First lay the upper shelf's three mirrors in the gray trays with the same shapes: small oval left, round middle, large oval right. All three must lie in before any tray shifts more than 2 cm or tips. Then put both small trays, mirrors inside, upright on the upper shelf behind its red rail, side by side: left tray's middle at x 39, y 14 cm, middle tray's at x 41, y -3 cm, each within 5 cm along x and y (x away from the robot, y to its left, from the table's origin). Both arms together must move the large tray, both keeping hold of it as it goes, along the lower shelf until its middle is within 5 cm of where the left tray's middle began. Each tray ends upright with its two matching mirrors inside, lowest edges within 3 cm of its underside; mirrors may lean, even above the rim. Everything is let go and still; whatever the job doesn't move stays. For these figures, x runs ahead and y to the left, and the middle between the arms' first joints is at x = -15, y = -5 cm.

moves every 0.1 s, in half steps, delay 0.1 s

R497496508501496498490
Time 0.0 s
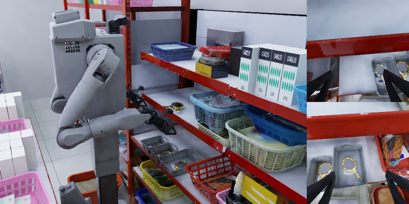C520 R528686636571563530539500408089e389666582 L483687751572563530537502407089e345666691

R495496515503492499489
R489488530503482497482
R485480543505474493489
R480472557507466492483
R479470558508464490489
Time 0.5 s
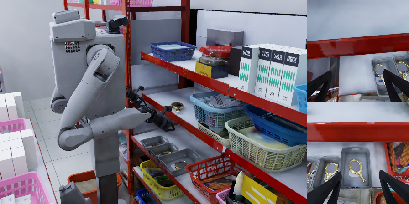C520 R526682645567559545554502416062e393665575 L483687751572563530537502407089e345666691

R487482536503476492494
R487482538503476492489e540494446
R485474554507470492489
R487480542505474493494
R494478536503476492490
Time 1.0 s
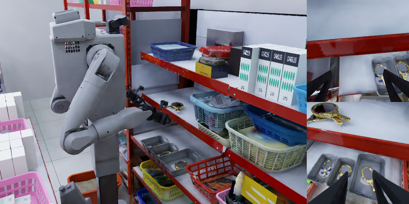C520 R521676657557552564574502432043e402664562 L483687751572563530537502407089e345666691

R486472552507470492490
R489478543505476493494
R503478539502478494500
R507474553503470497500
R507478545503476497500e581510480
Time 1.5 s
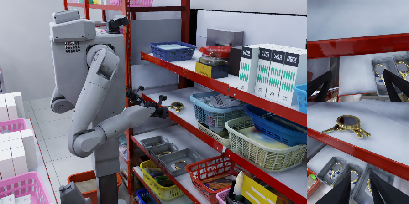C520 R519669669542546578588502452032e416666557 L483687751572563530537502407089e345666691

R530478536499480496500e598512488
R533482544496474501500
R531482551497472501500
R549470554498474499500e639512515
R555472554495474502500e650506520
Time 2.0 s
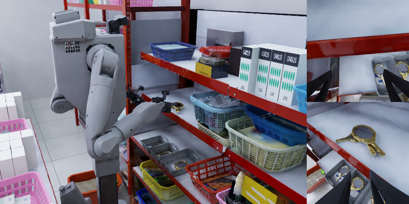C520 R525664679527546585595502469032e439669557 L483687751572563530537502407089e345666691

R560474558494472504500e659498525
R564472565494468504500e671490531
R569472567492466504500e680480538
R568472565492466504500e673472538
R567484562490468505500e665466538
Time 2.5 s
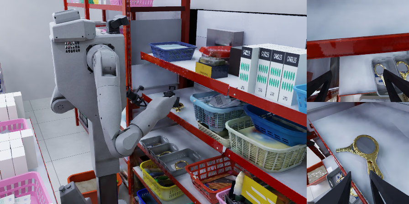C520 R532661689510549586599504486032e463668561 L483687751572563530537502407089e345666691

R563496556488470504500e651462535
R555502547486476504500e630462529
R546512533487482502500e599466520
R536516519489490500500e569472510
R525518507492496499500e540480501
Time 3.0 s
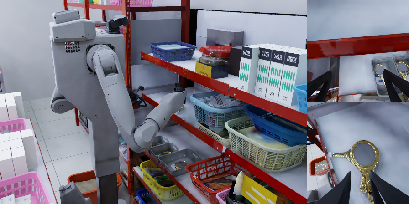C520 R540662697496555583600506501032e482664565 L483687751572563530537502407089e345666691

R511520500
R502522501496500501500
R497522501
R497520501496500501500e510490491
R501518498e512488489
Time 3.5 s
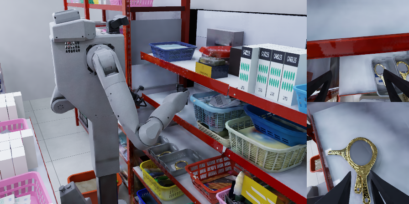C520 R541666697496558581600506500032e487662565 L483687751572563530537502407089e345666691

R501510496
R508502496
R504504499
R502506501
R500504500
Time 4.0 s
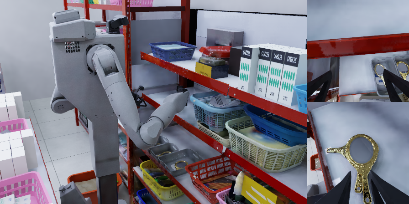C520 R541667697495559580600507501032e488660564 L483687751572563530537502407089e345666691

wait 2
R503502499
R505504498
R506514496497502501500
R506522494496504501500
R504532495492502499500e512488491
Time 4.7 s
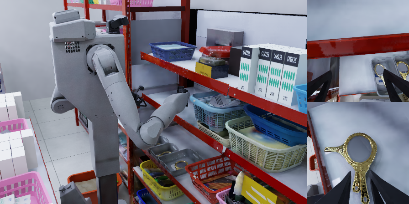C520 R542668696496560580600507499032e488660564 L483687751572563530537502407089e345666691

R501538498492500499500e516486491
R499530497493498502500
R510512497496500499500
R507502498498500499468
R503500499498500499468
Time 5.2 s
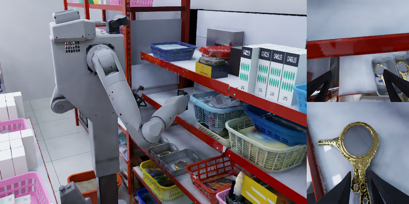C520 R542675696496564577600507499019e489659563 L483687751572563530537502407089e345666691

R500502500500500500482
R500500500500500500484
R501502498500500500484
R499502497500500500484
R500484500
R500468500503500499490
R500448500511502500490
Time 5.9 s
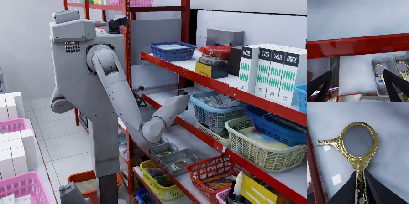C520 R542674696496565576600508498017e490658562 L483687751572563530537502407089e345666691

R502430501520502499490e502488482
R499454502513500498490e505488485
R497488497
hold
R499496504
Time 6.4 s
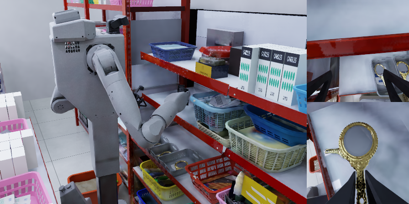C520 R542665695497558581600507498017e490657560 L483687751572563530537502407089e345666691

R499496502
R501496503
hold
hold
hold
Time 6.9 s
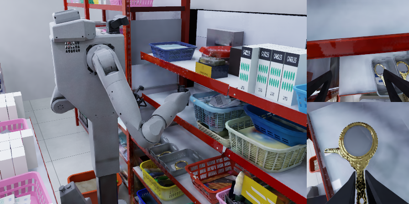C520 R543666696497559581600507498017e490657560 L483687751572563530537502407089e345666691

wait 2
R490502492
R480502484
R460502469
R443512452500500500490
R455514460e474476442
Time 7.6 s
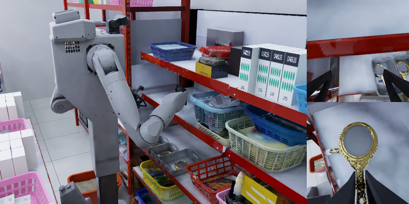C520 R537664692498557582600506499017e487656555 L483687751572563530537502407089e345666691

R455516460e477470441
R452506455
R447502447
R453514464
R453518466499498502490
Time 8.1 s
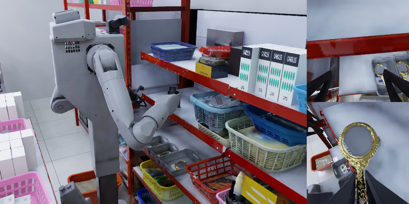C520 R525666682497557582600506499017e479649542 L483687751572563530537502407089e345666691

R451508459e470460442
R441508445e462444427
R455516459
R463522461495502502490
R463520455496504501490
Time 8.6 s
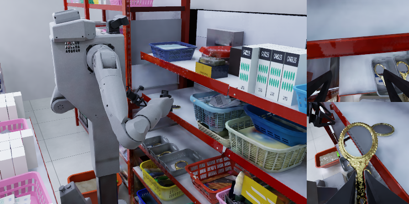C520 R516667674498557582600505499017e472641530 L483687751572563530537502407089e345666691

R457526447494502500490
R458546440488502504490
R473554439484506503490
R482550443485506501490
R487554447485506501490
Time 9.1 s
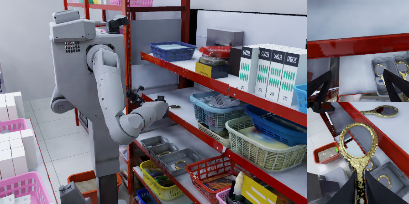C520 R510676662502563578600505494017e466631521 L483687751572563530537502407089e345666691

R493558447483508500490
R498562446480508501490
R508566454482510502490
R519570460487514502490
R520564469489514502490
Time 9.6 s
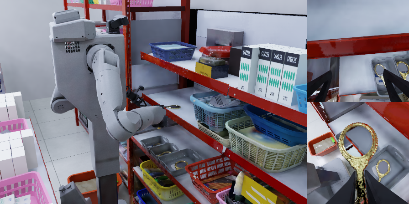C520 R512689651508572569599503485017e463627518 L483687751572563530537502407089e345666691

R519562481492516504490
R529564491494518504490
R535564498497518503490
R542562500497518501490
R547562500497520501490
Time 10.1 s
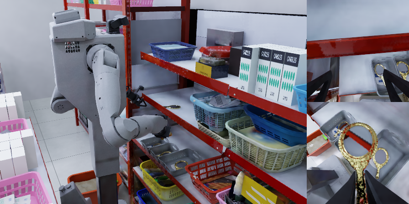C520 R516704648513576564596506473017e459635521 L483687751572563530537502407089e345666691

R548562502497520501490
R528538504499512502490
R527538501499512502490
R532548501497516501490
R544564501497520503490
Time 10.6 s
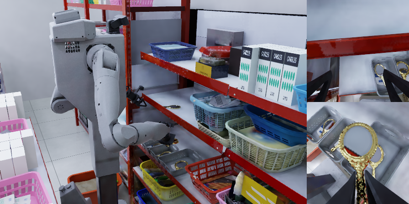C520 R525716648521577560592506460017e456645529 L483687751572563530537502407089e345666691

R527540503499512504490
R522540504499512502490
R528550504497516501490
R534560501497518503490
R526564505497516503490
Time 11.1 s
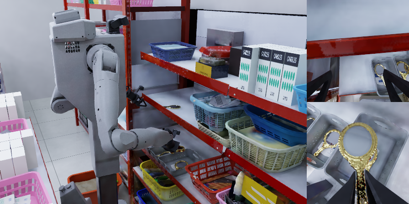C520 R535731647528579554584507446017e453655538 L483687751572563530537502407089e345666691

R518568504496516505490
R515554505497514503490
R509556505497512503490
R507564505495512502490
R508542503497508501490
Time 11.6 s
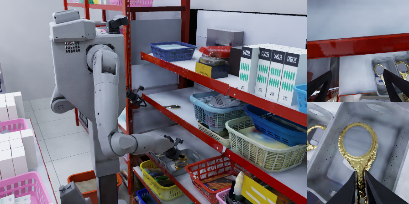C520 R537746648532582548577507437017e451663547 L483687751572563530537502407089e345666691

R503538503497506501490
R503542503497506501490
R507544498497506501490
R499540496
R494528494
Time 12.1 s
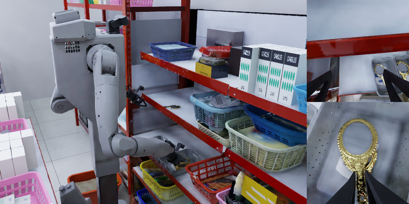C520 R540753651534581548574508434017e450667554 L483687751572563530537502407089e345666691

R494522492
R495518490495500502514
R493516489495500502513
R493512489495500502512
R496504494
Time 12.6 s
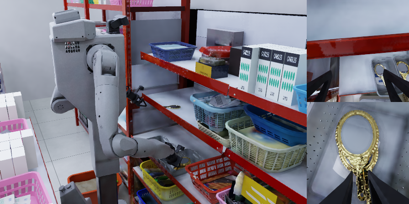C520 R539756650534582547574507434028e451667554 L483687751572563530537502407089e345666691

R496486494
R496468492
R496444499
R500436489
R498444489
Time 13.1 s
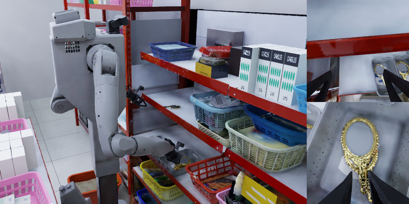C520 R539747650533582546574507434028e450666552 L483687751572563530537502407089e345666691

R494454492
R493476495
R494496494
R496504494
R496506492
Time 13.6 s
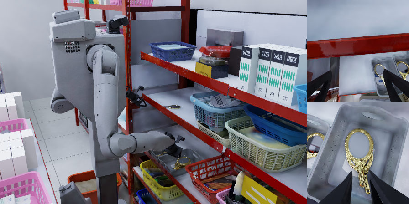C520 R539740650534582547575507434028e450664549 L483687751572563530537502407089e345666691

R496504494
R496504494
R498504495
R499502497
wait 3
R497504497496500505500
R494508492491500507500
R490512486483502513500
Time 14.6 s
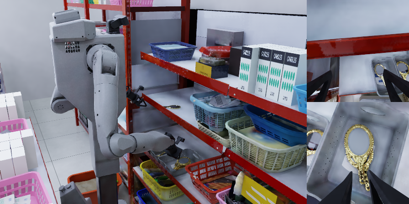C520 R537742648531585543574507433028e451664550 L483687751572563530537502407089e345666691

R486514485476502519500
R490514486474502518505e538504513
R494512494477502517505e571486498
R498506499488500511500
R522502487493500502500
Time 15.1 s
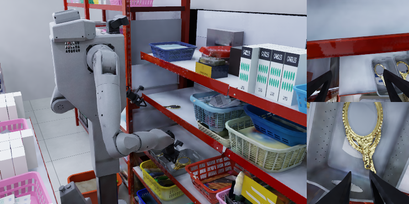C520 R529747646514596525573508432032e457664551 L483687751572563530537502407089e345666691

R526506488495502496500e534486493
R501516496496500501500e537484492
R500512500497498501500
R516502497
R517502500
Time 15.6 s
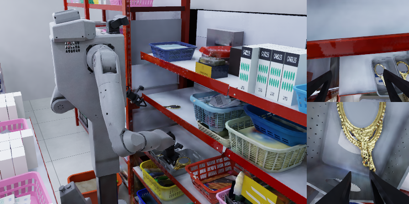C520 R530750643514597521572505431032e464661549 L483687751572563530537502407089e345666691

R506510500e537482492
R504512501e545478488
R514500496
R531488496
R518492502
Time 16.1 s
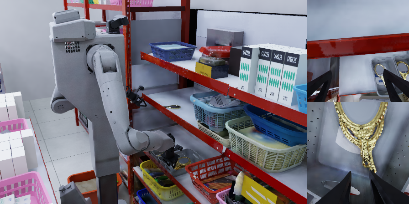C520 R531752642514597521572504431032e469659547 L483687751572563530537502407089e345666691

R505498504
R501498504
R501498503
R503498503
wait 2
R506504502
R508508503499502502500
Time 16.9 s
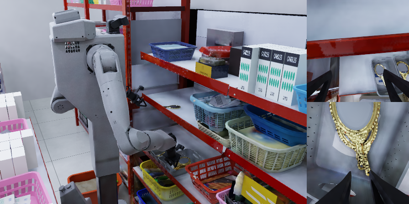C520 R533752642515596521572504431032e470658548 L483687751572563530537502407089e345666691

R509516503
R506520508e533492508
R501522509e537488503
R508516501
R527504495
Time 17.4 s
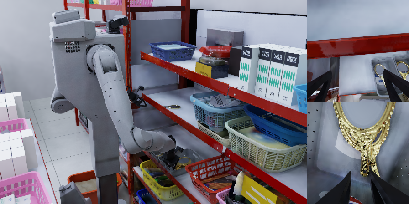C520 R531757645513597522572506431032e474658549 L483687751572563530537502407089e345666691

R513508494
R501504498500500500468e518490496
R497502501500500500468e517490495
R506498496500500500482
R512496496501500498485
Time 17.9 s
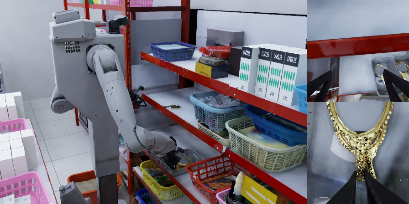C520 R532759645514597522572505431016e476657549 L483687751572563530537502407089e345666691

R506498496498500499486
R503498497498500499486
R500488500
R500480500
R504468499503500497490
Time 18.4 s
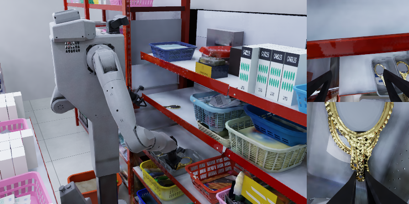C520 R534757644515597521572504430016e477656549 L483687751572563530537502407089e345666691

R504462501506500496490e518472474
R499478496e516476480
R501494492
R509496499
R503498503
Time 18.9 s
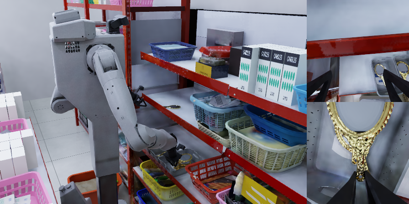C520 R534752643516596523572505431016e479653545 L483687751572563530537502407089e345666691

hold
hold
R504502499498506499490
R510504497496512499490
R517508495493520502490
R516514491490526503490e503516522
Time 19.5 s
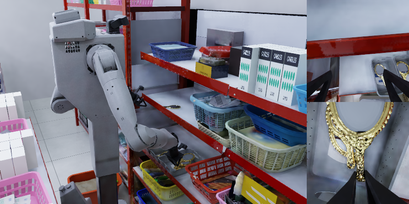C520 R538751643520596520567501426016e479654547 L483687751572563530537502407089e345666691

R506522494492520504490e510510519
R503522497497512503490
R511518500498508499490
R511518500
R499518502e520492503
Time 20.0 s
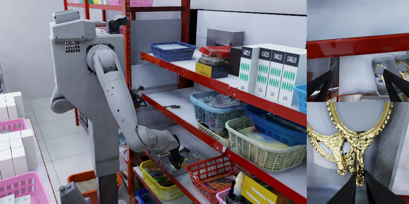C520 R540756641521597512557498418016e479656550 L483687751572563530537502407089e345666691

R499512502e523488500
R507502498500498500514
R513496494500500500510
R505498493500500500509
R498502493
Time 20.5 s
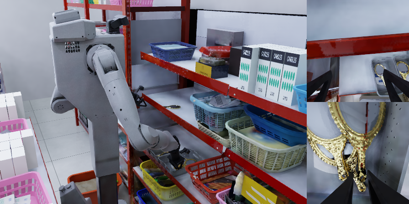C520 R540758642521597513557499418024e482656551 L483687751572563530537502407089e345666691

R498502495
R498502495
R497488497
R496476499
R500466511504496495500
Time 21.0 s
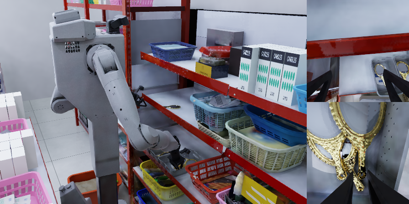C520 R541757642521597513557499418024e482655551 L483687751572563530537502407089e345666691

R502462524510490491500
R502474535514484486507e515480486
R504486537515484482508e516484491
R506488536514486484505
R515488531512490485500
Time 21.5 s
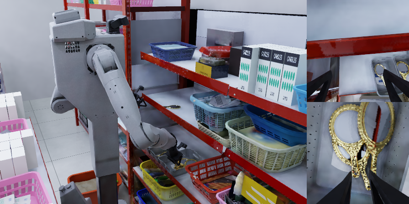C520 R539751649528592526566501425031e484652548 L483687751572563530537502407089e345666691

R513494522510490489500
R508498520509492493500
R501502515506494494500
R503502510505496493500
R501506509504496495500
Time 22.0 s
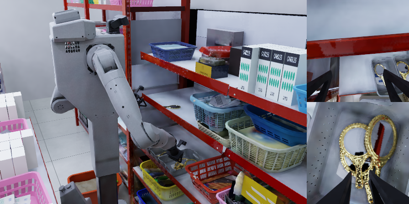C520 R542750654534588534571501429031e485652548 L483687751572563530537502407089e345666691

R501510509
R502512505
R502506507
R499500508
R500498506
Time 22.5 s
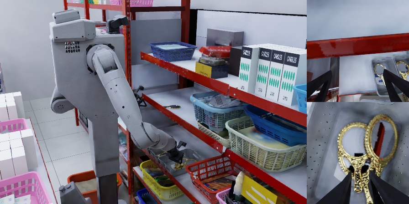C520 R542752653534587535571500430031e485652548 L483687751572563530537502407089e345666691

R500498506
R500500506
R500500506
R498500506
hold
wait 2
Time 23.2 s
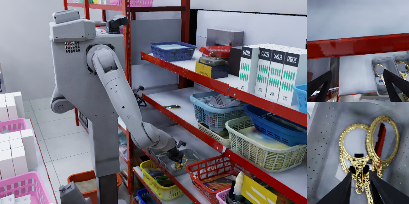C520 R542752654534587535571500430031e485653549 L483687751572563530537502407089e345666691

R498508499497500503500
R496518499494502504500
R496524499494502506500
R492526499493502508500
R496520499496502505500
R500512500
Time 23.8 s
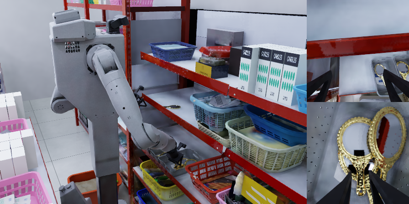C520 R541757655531590532571500429031e485654551 L483687751572563530537502407089e345666691

R500510500
R499510497
R498512499
R500510500
R500506500499500502470
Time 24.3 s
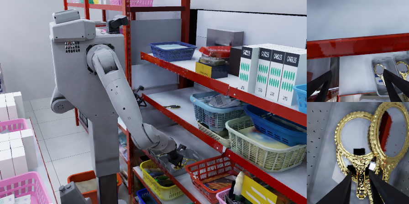C520 R541759654531590531570500429031e485655553 L483687751572563530537502407089e345666691

R498504499499500502470
R499504497498500499483
R499504496498500499484
R499504496498500499484
R499502497500500500484
R495498496
R492494497
R481490500
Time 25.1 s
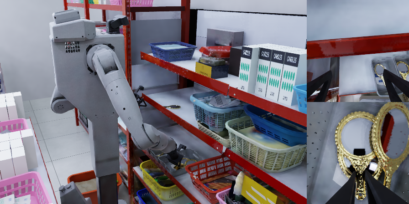C520 R541759655531590531570500429017e484655553 L483687751572563530537502407089e345666691

R471488503
R463484504
R461480503
R474460501
R485442499
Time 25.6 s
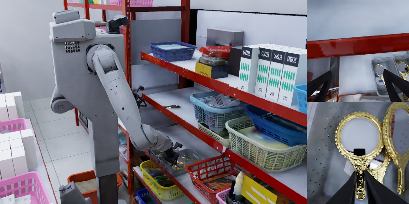C520 R534755656531590531571500429017e483655550 L483687751572563530537502407089e345666691

R499442497e489488477
R504454495e490492481
R501476498
R489498496
R491502497
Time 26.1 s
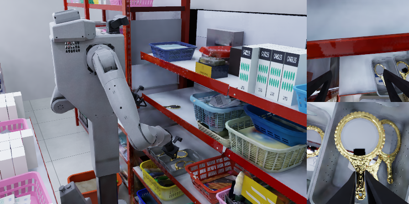C520 R534746656532589531570500429017e481653547 L483687751572563530537502407089e345666691

hold
hold
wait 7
R499492504
R498486506
R488478523500502500490
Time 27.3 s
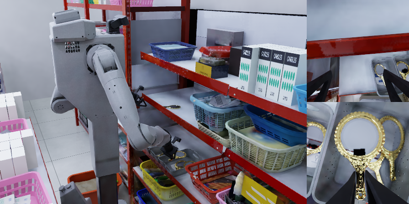C520 R532745656531590532571501429017e480653547 L483687751572563530537502407089e345666691

R478476537500506500490
R463480555501506503490
R449486573503506503490
R453490566503506503490
R451498565503506503490
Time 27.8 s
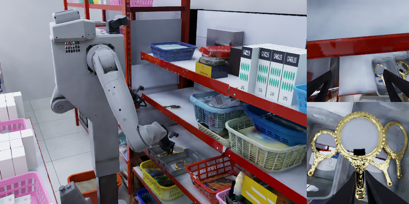C520 R526740667532590529566500425017e478659552 L483687751572563530537502407089e345666691

R452502564501506503490
R453502566501508503490
R451512572501508504490
R452524570501510504490e448552569
R468518548501506503490e455538548
